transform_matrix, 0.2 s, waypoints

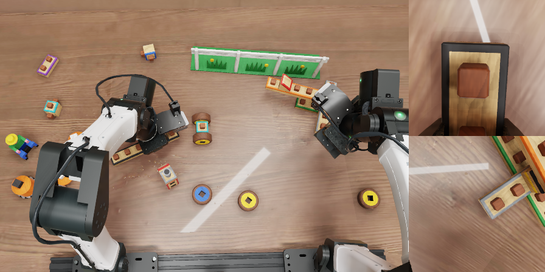R 294 -262 167, 36 4 -93, 62 -76 20, 78. L 327 152 16, 10 -23 -97, -91 -40 0, 31. Camera 20 38 903, 33 -1 -94, -2 -100 0
right matrix: 0.697 0.621 0.359 0.294 0.652 -0.757 0.042 -0.262 0.298 0.204 -0.933 0.167; gripper: 0.078
left matrix: 0.391 -0.914 0.105 0.327 -0.886 -0.405 -0.226 0.152 0.249 -0.004 -0.968 0.016; gripper: 0.031

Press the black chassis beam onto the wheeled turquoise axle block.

right matrix: 0.700 0.617 0.360 0.294 0.650 -0.759 0.040 -0.262 0.298 0.206 -0.932 0.167
left matrix: 0.391 -0.915 0.101 0.332 -0.887 -0.404 -0.225 0.152 0.247 -0.002 -0.969 0.041; gripper: 0.000
